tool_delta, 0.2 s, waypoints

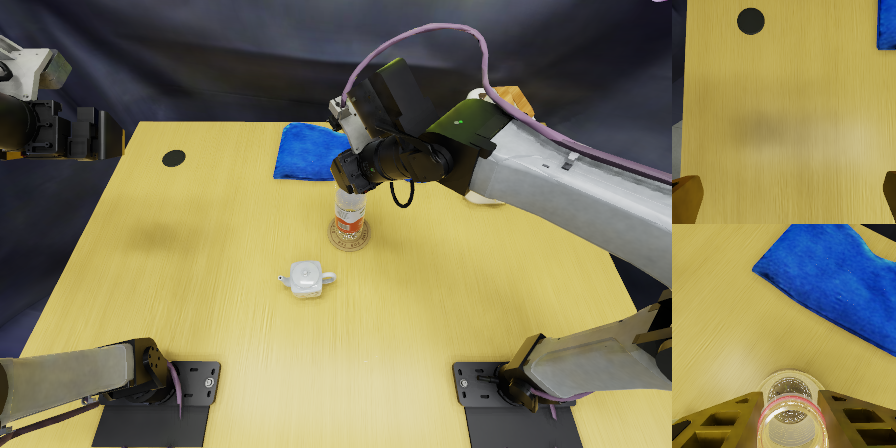R 24 405 344, -38 76 53, 81 0 58, 27. L -357 313 305, 0 88 48, 100 -1 1, 94. Camera 620, 0 87 50, 100 0 0

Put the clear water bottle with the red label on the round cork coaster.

R497499502500499499498 L500500500
